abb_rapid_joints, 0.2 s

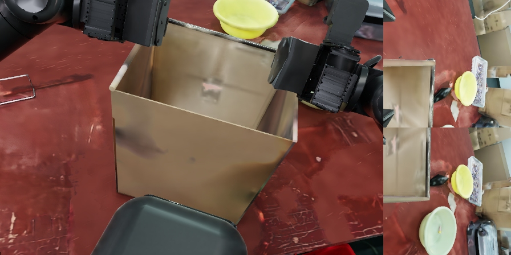R joints -97 -44 64 -96 -140 39 -75, 582 -141 502, 84 9 -54, 4 -99 -9, 104. L joints -116 50 -81 -92 147 46 75, 569 226 530, 84 7 -54, 5 -100 -5, 104. Camera -14 -24 910, 64 11 -76, 27 -96 9
T_ROB_R: MoveAbsJ [-97.4,-44.5,64.3,-96.5,-139.9,39.2,-75.2], vmax, fine, tool0;
T_ROB_R: g_MoveTo 104.4;
T_ROB_L: MoveAbsJ [-116.3,50.0,-81.0,-92.3,146.6,46.5,75.3], vmax, fine, tool0;
T_ROB_L: g_MoveTo 104.5;

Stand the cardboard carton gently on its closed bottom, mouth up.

T_ROB_R: MoveAbsJ [-98.9,-45.2,66.5,-96.4,-140.3,38.5,-74.7], vmax, fine, tool0;
T_ROB_R: g_MoveTo 104.6;
T_ROB_L: MoveAbsJ [-116.5,49.9,-81.2,-91.9,146.6,46.7,75.6], vmax, fine, tool0;
T_ROB_L: g_MoveTo 104.2;
